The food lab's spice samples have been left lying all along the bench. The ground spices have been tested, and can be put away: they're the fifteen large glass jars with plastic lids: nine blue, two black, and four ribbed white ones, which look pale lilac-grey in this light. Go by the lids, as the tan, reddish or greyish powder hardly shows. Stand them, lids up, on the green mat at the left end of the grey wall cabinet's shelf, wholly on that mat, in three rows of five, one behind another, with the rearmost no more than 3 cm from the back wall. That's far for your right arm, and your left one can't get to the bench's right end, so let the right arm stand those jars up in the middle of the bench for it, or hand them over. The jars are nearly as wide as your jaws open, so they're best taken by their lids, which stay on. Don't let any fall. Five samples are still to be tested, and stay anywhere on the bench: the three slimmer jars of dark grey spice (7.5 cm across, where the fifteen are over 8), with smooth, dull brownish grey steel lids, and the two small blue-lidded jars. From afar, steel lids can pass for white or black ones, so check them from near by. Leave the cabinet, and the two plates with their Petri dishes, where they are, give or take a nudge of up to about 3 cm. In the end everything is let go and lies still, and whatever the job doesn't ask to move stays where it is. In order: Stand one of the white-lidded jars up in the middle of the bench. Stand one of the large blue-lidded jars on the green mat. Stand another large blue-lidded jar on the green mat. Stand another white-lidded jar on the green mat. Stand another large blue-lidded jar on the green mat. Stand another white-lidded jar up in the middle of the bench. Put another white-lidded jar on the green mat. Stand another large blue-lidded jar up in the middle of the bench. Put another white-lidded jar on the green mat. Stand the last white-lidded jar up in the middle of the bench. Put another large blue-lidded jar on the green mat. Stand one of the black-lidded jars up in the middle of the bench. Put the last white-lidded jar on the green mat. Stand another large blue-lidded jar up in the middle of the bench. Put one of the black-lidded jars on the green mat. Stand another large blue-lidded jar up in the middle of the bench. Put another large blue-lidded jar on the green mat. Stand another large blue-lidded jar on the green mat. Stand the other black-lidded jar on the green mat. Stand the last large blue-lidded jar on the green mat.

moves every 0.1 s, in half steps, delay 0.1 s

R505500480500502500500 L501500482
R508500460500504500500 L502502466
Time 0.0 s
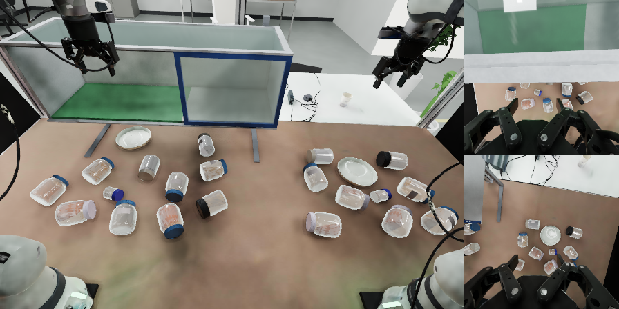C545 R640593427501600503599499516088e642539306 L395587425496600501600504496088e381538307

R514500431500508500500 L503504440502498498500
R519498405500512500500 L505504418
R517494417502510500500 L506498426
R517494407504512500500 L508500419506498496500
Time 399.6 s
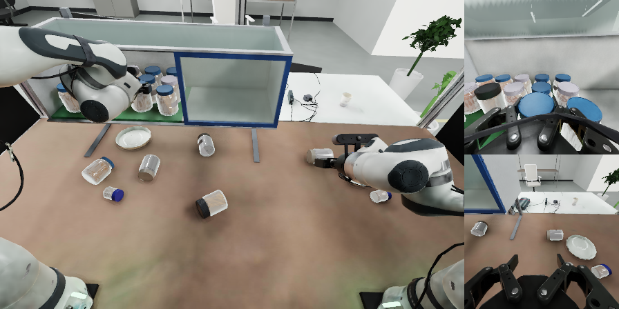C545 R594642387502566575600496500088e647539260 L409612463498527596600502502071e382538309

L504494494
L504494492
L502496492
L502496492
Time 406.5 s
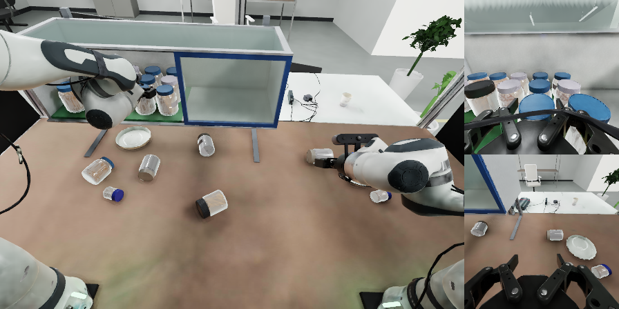C545 R594642387502566575600496500088e647539260 L409617466500523597600500500087e384540314

L500504494
L498504494
L500504494
L500504494
L500502496
L499498486
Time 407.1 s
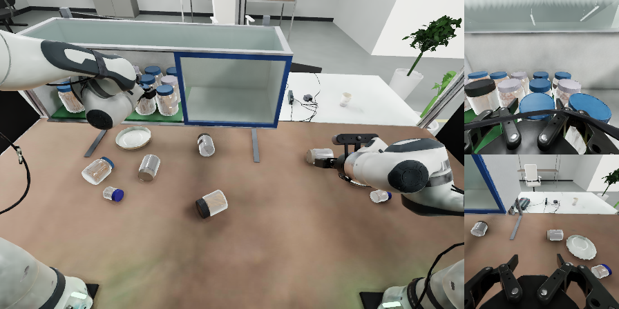C545 R594642387502566575600496500088e647539260 L409618466500524597600500500087e384540313

L501494476
L501488454
L502482434
L503476416
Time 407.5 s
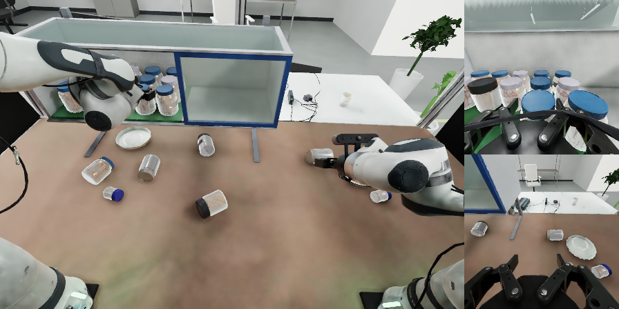C545 R594642387502566575600496500088e647539260 L409618462499525597600500501087e383538309

L505472402
L512480395500504504500
L520488395498506506500
L533504400495510510500
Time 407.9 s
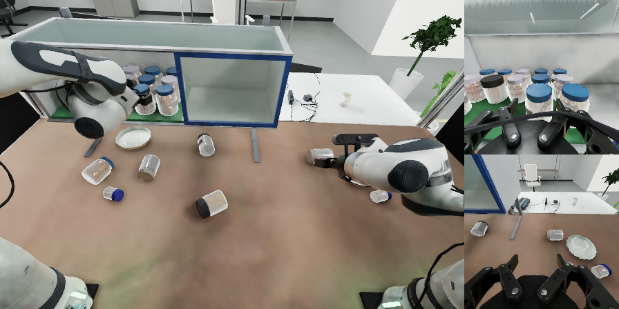C545 R594642387502566575600496500088e647539260 L410617448500526596600502500087e379536299

L543516405491512513500
L547524415489512515500
L552530421487514515500
L556534425485514517500
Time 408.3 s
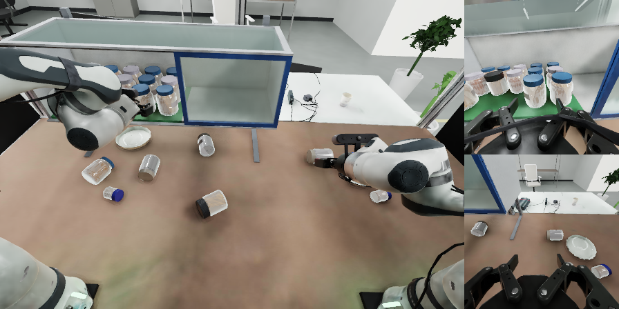C545 R594642387502566575600496500088e647539260 L415621435503532595599509494087e377535290

L556536425485516517500
L545524443489512513500
L545524445489512513500
L547528443487514515500
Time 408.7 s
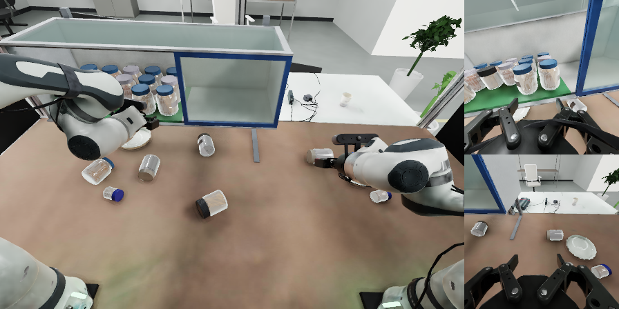C545 R594642387502566575600496500088e647539260 L422627425505539592598516488087e377535286

L555534437485516517500
L543526450489512513500
L543526450489512513500
L545530445487514513500
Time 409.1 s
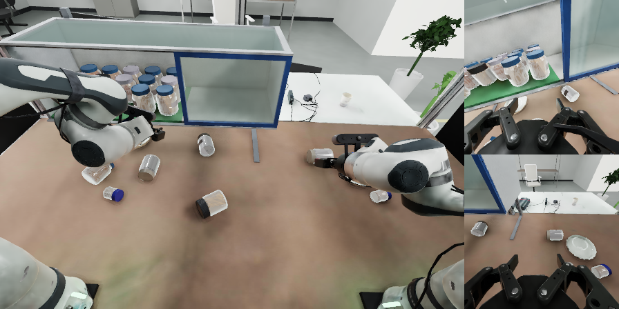C545 R594642387502566575600496500088e647539260 L429633417507547588595523480087e378535284

L553536439485516515500
L541524452489512513500
L543526452491512513500
L545530449489514513500
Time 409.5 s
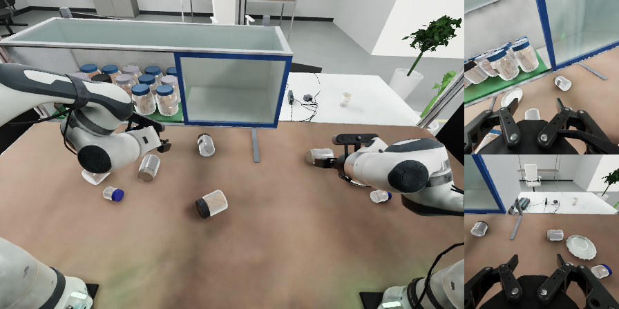C545 R594642387502566575600496500088e647539260 L435640409508554584592529473087e379535284

L553536441487516515500
L544526454491514511500
L548530453491514511500
L551534449489514511500
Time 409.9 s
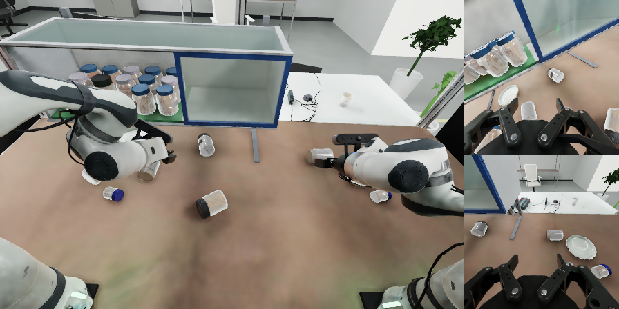C545 R594642387502566575600496500088e647539260 L441645401509559580587534465087e380535283

L561542441487516513500
L553534453491514511500
L556540455489516511500
L555548453487516511500
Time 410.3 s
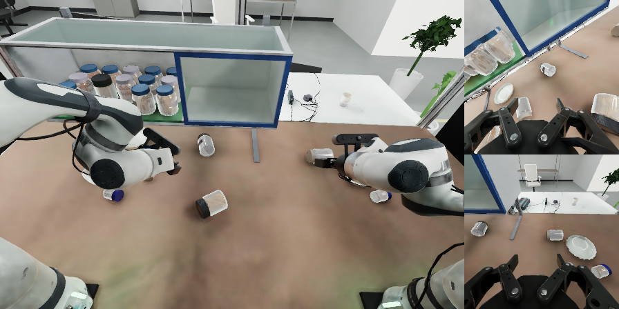C545 R594642387502566575600496500088e647539260 L447650393510564576582538457087e381536283

L563556448485518513500
L556550459486514509500
L558552457484514509500
L560556455482516509500
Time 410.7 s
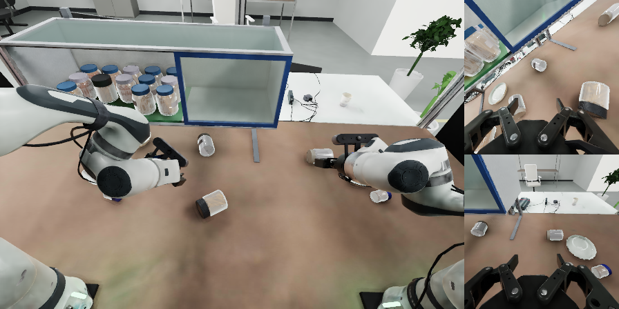C545 R594642387502566575600496500088e647539260 L453658384511570570576540448087e383536285

L565562448481520511500
L558552459484516507500
L564554456482518505500
L568556454478520505500
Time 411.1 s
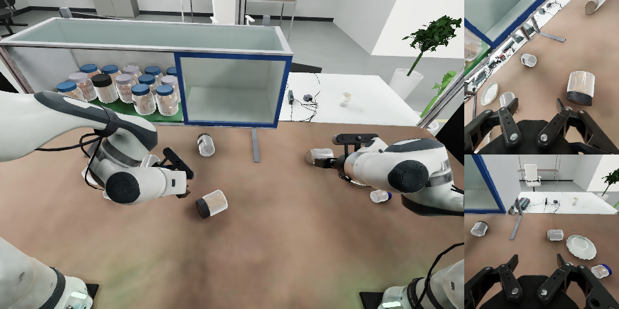C545 R594642387502566575600496500088e647539260 L458665376512576564569540440087e386536289

L575560448476522507500
L568550462480518505500
L568550464480518503500
L568548464480518503500
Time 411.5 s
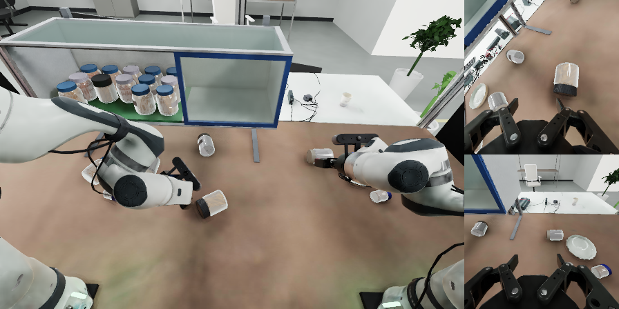C545 R594642387502566575600496500088e647539260 L463671370513581557562538432087e388536293

L566546466480518503500
L562542469482516501500
L557536475484514501500
L551532479486512499500
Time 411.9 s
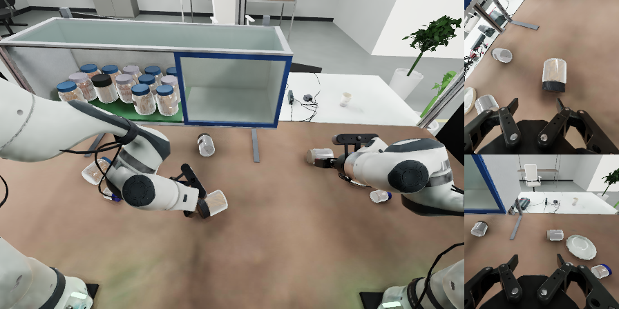C545 R594642387502566575600496500088e647539260 L468677365514586549555534424087e391537298

L547526483488510499500
L545522485488510499500
L545520485490508499500
L543520488490508499500
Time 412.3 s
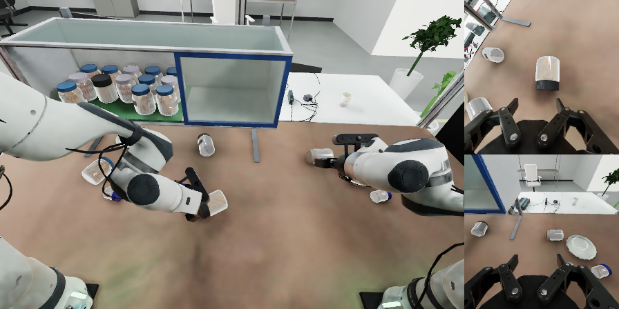C545 R594642387502566575600496500088e647539260 L469679363515588546552532421087e393538300

L543520486490508499500
L543518488490508499500
L540514492492506496500
L538512496494504496500
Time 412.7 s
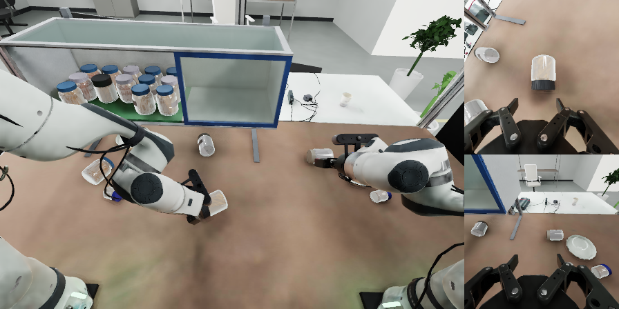C545 R594642387502566575600496500088e647539260 L470681361515589543549531419087e394538302

L534510496496502496500
L534508498496502496500
L534506498496502496500
L534506498
